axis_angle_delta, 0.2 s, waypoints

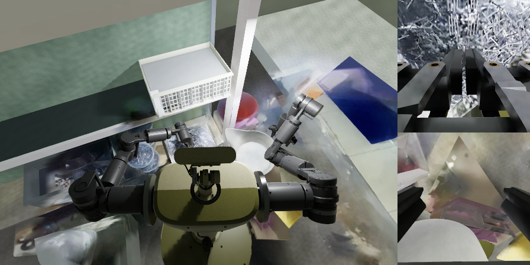R 394 -429 280, -6 -2 -100, -69 -73 6, 78. L 477 97 76, 14 -6 -99, -45 -90 0, 3. Camera -185 8 1387, 50 1 -86, -1 -100 -2

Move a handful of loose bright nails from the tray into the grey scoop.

right position: 0.0 0.0 0.0; rotation: -0.74 -0.67 0.05 0.1
left position: -0.1 -0.1 0.7; rotation: -0.17 -0.98 -0.09 0.6; gripper: 0.0
